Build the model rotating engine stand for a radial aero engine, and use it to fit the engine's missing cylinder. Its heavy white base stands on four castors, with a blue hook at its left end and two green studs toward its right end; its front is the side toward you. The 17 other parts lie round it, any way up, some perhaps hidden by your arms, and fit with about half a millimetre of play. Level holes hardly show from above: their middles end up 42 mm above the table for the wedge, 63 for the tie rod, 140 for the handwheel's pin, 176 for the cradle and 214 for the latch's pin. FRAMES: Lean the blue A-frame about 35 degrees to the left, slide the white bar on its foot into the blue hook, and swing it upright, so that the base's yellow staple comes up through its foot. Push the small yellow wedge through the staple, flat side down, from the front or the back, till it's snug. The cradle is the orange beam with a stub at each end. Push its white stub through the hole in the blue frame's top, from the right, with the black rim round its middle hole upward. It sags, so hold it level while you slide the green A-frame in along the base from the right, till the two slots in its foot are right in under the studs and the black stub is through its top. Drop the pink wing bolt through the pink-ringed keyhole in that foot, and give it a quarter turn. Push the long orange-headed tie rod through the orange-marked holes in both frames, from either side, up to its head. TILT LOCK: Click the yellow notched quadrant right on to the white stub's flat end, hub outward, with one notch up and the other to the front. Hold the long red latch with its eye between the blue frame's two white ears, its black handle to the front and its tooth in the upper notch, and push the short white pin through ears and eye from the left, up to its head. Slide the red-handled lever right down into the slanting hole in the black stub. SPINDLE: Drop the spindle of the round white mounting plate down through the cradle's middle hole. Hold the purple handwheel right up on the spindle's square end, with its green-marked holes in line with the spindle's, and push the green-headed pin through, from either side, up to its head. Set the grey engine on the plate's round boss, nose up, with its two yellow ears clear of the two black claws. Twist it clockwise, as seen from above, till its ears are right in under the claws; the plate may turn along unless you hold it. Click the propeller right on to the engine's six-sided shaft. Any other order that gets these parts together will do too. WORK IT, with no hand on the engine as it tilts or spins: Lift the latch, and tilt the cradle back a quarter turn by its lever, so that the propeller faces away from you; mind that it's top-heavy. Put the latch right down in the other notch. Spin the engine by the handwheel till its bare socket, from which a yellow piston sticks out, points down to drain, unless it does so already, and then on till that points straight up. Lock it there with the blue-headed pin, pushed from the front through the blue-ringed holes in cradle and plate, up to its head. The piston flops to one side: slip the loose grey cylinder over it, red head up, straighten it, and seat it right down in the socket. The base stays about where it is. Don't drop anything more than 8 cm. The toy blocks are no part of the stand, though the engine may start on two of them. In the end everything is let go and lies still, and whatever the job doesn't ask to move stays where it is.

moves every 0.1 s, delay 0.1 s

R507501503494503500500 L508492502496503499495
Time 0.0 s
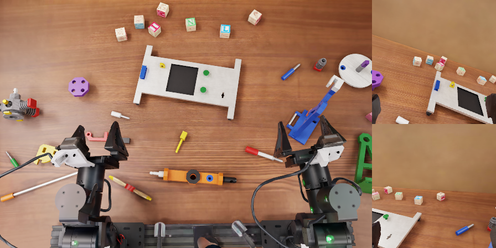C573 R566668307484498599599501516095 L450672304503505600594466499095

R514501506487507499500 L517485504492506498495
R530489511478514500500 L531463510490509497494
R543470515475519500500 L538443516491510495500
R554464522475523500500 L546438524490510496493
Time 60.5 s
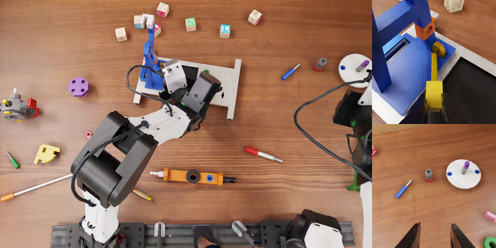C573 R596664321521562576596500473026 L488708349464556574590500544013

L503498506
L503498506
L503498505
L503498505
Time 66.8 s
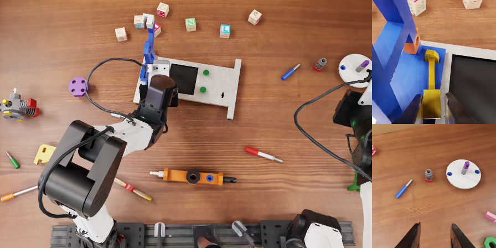C573 R596664321521562576596500473027 L482709351502557582600500498020

L500498484
L500495486
L500495489
L500494489
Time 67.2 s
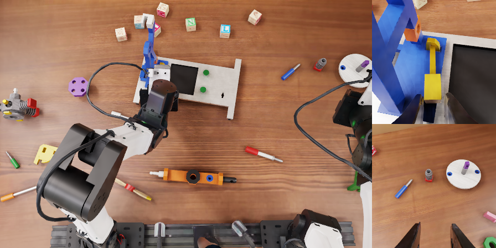C573 R596664321521562576596500473027 L482710347501557582600502497020

L500493488
L501493487
L501493490
L500492493
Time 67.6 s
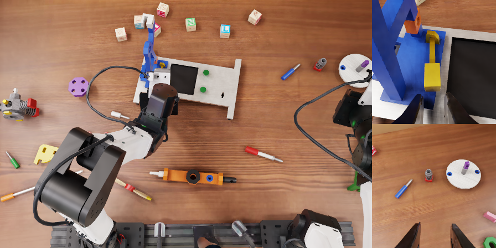C573 R596664321521562576596500473027 L483709345501558582600502497020

L499493495501497500500
L500492496502497500500
L500492497502497499500
L501492497502498499500
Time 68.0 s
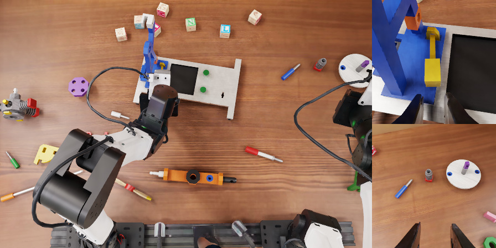C573 R596664321521562576596500473027 L483709344500558582600503498020

L500493498
L499497498
hold
hold
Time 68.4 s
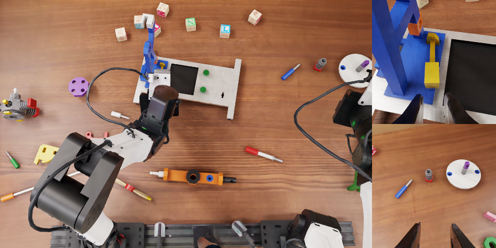C573 R596664321521562576596500473027 L483708344499557582600502500020

hold
hold
hold
L498500501502499499486
L495500501504498498486
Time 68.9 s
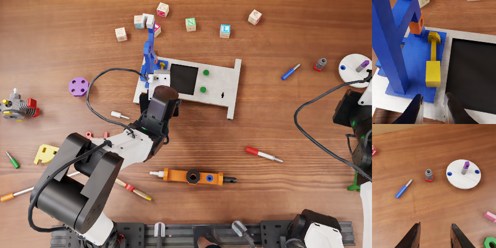C573 R596664321521562576596500473027 L482708343499557582600502500011

L493500502504498498495
L494503504502498499496
L495505507
L497506506
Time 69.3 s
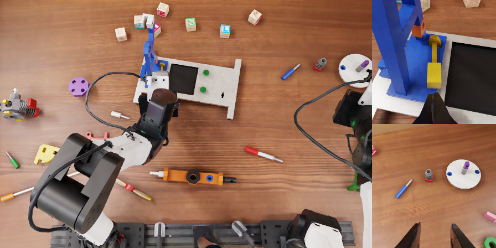C573 R596664321521562576596500473027 L482706344500553585600499500000

L496507505
L496507505
L496506505
L496507505
L496507505
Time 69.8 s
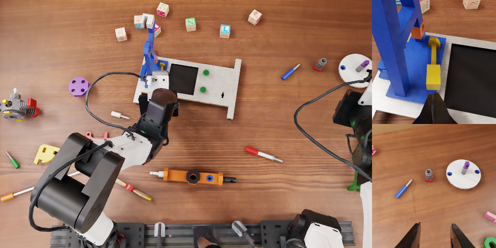C573 R596664321521562576596500473027 L482707344500553585600499500000

L496504505
L498500504
L500497504
L501498503
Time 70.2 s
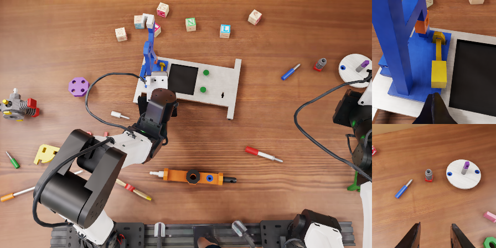C573 R596664321521562576596500473027 L481709344499554584600500501000

L501499502
hold
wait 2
L500500504499501500500
L500499507
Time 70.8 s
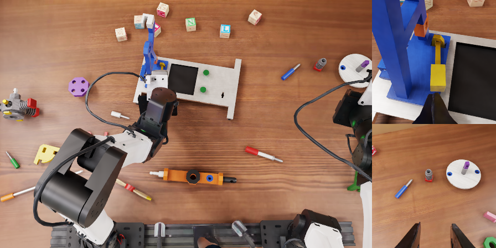C573 R596664321521562576596500473027 L481708345499553585600500502000

L501500505
L502502503
L503502505
L503502505
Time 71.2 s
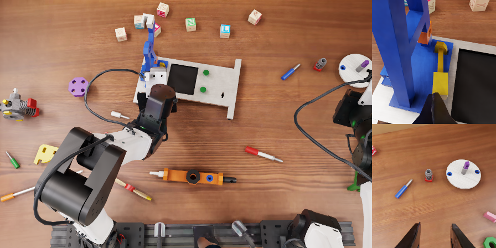C573 R596664321521562576596500473027 L481707347498553585600500503000

L503501507
L503501509
L503501509
L503501509
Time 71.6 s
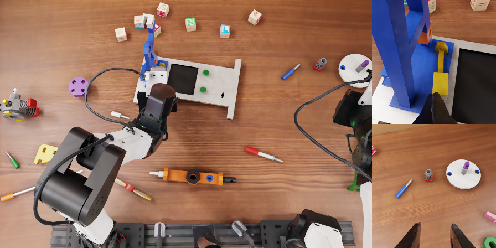C573 R596664321521562576596500473027 L481707347497553584600500503000

L503501508
L503501508
L503501508
L503501508
L503501508
L503501508
L503501508
L504501508
L504501508
L504501508
L504501508
L504501508
L504501508
L504501508
L504501508
L504501508
L503500505
L503500503500501500500
L504498496
L504496491
L506495487
L505494484
L505495484
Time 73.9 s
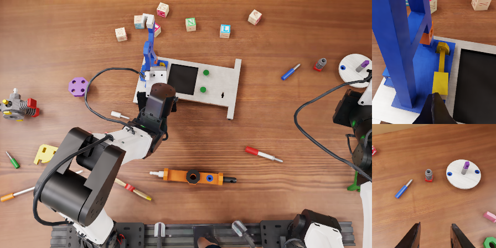C573 R596664321521562576596500473027 L481707346497553584600501503000

L504496484
L503497483
L503497482
L503495482
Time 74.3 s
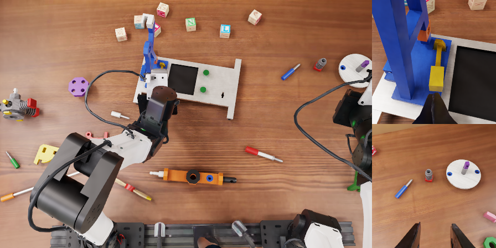C573 R596664321521562576596500473027 L481706344497553585600501503000

L503496483
L502497486
L501499488
L501500489
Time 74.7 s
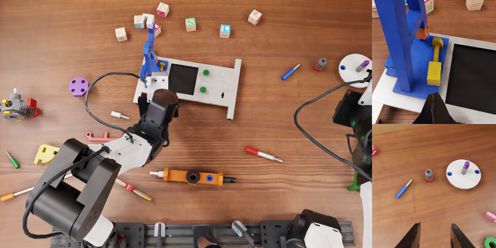C573 R596664321521562576596500473027 L482705342497553585600500503000

L502500489
L502499490
L502500490
L501499493
L500500496
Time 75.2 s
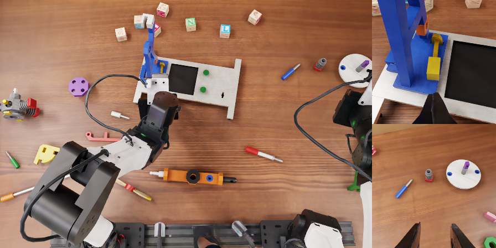C573 R596664321521562576596500473027 L482705340498553585600501502000

L500500498
hold
hold
L499502503503501499500
L498504507506502499500
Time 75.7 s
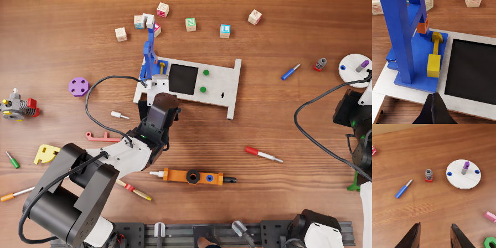C573 R596664321521562576596500473027 L482704340498552585600500502000

L497508510507503500500
L496518508504505503500
L494521505501505504500
L494519505500504504500
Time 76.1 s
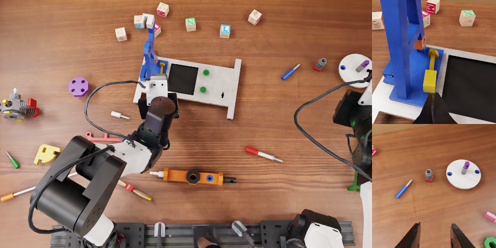C573 R596664321521562576596500473027 L482703343501542591600496501000

L496516506500504503500
L497515506499504503500
L496515506498503503500
L497513507498503503500
